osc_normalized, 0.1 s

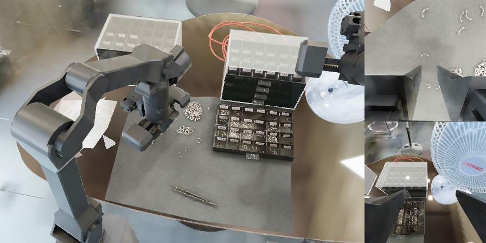R 356 -232 276, 77 -1 -64, -1 -100 0, 85. L 275 122 44, -3 1 -100, 89 -45 -3, 25. Camera -119 -1 702, 55 9 -83, 16 -99 0

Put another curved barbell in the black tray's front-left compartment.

[0.000, 0.000, 0.000, 0.000, 0.000, 0.000, -0.98, -0.002, 0.024, -0.004, 0.007, 0.002, 0.055, 0.42]
